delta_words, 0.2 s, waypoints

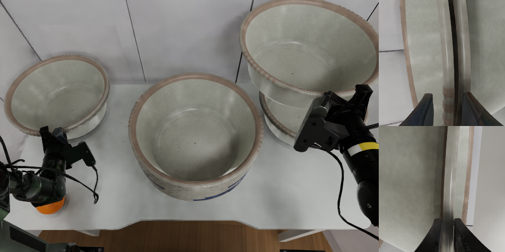R 295 412 316, 2 21 98, 0 -98 21, 7. L -413 655 367, -30 32 90, 10 95 -30, 22. Camera 804, -1 86 51, 100 1 0

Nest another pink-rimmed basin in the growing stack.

R left 27 up 8 near 11 tipnear 1 ccw 5 close 7 L left 1 up 1 away 3 tipaway 0 close 1
